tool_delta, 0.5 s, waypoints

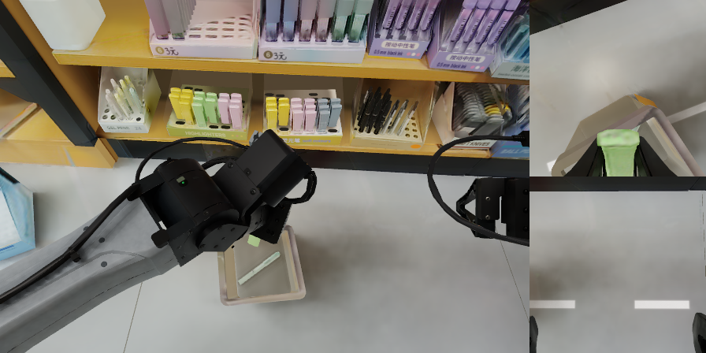R 312 369 181, 2 87 49, 100 1 -4, 98. L -2 461 229, 21 85 49, 92 1 -40, 21. Camera 678, 0 85 53, 100 0 0

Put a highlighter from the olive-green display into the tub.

R500500500 L468517501499481501490
